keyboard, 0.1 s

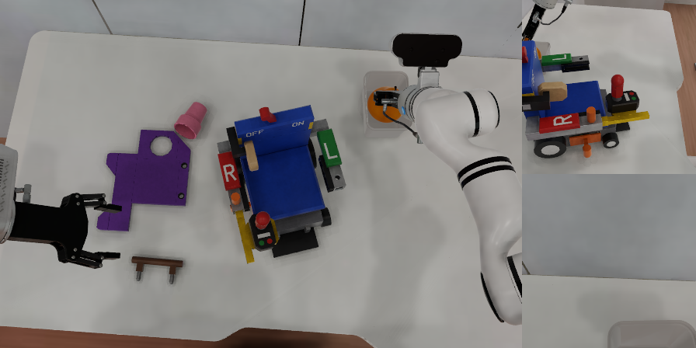R 243 834 410, 0 86 51, 100 0 -1, 37. L -210 680 129, 68 73 3, 5 0 -100, 61. Camera 920, 0 95 30, 100 0 0

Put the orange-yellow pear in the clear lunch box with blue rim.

R> f2 x5
